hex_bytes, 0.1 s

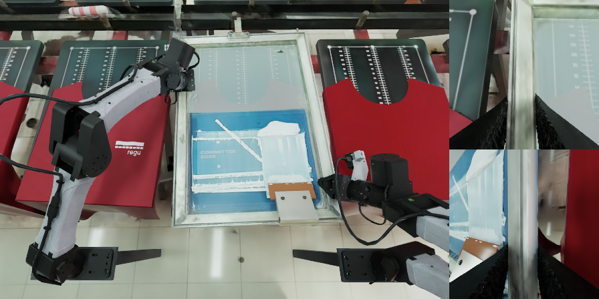R 290 704 165, -46 80 39, 87 49 1, 39. L -148 697 516, -1 82 57, 100 -1 3, 35. Camera 714, -1 93 36, 100 1 0

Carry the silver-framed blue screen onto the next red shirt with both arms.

800800800800800800FFF800800800800800800FFF
